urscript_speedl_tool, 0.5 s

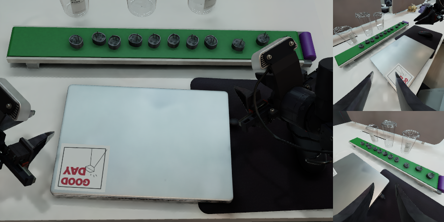R 176 596 389, -51 51 70, 81 1 58, 50. L -174 582 291, 60 51 62, 72 0 -70, 49. Camera 724, 4 87 49, 100 -5 0

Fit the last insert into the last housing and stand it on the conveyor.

speedl(in_tool([0.000, 0.001, -0.001, 0.00, 0.00, 0.00]), a=5) # right
rq_move(109) # right
speedl(in_tool([0.000, 0.000, 0.000, 0.00, 0.00, 0.00]), a=5) # left
rq_move(109) # left
